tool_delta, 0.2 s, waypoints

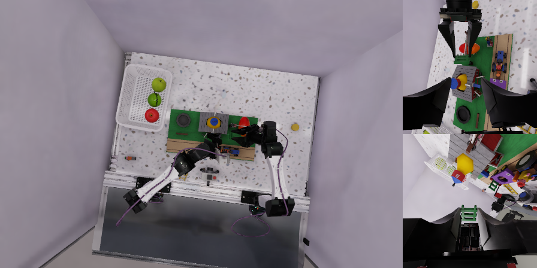R 158 1225 44, -69 66 30, 9 49 -87, 35. L 81 1192 10, 81 51 30, 6 44 -90, 66. Camera 1429, -1 100 4, 100 1 0

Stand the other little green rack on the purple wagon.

R500500501501499500489 L512490497504503503499
